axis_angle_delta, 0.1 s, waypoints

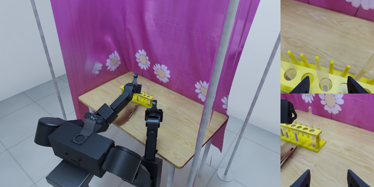R 599 -131 180, 92 32 -21, 33 -94 0, 44. L 820 105 141, 86 12 -50, 14 -99 1, 45. Base. Camera -301 -485 958, 74 37 -56, 45 -89 0

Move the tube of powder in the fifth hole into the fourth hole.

right position: 0.1 0.0 -0.1; rotation: 0.03 0.38 -0.93 1.0; gripper: 4.3
left position: 1.1 0.3 -0.2; rotation: 0.03 0.67 0.74 1.1; gripper: 4.6
base: 0.0 0.0 0.0
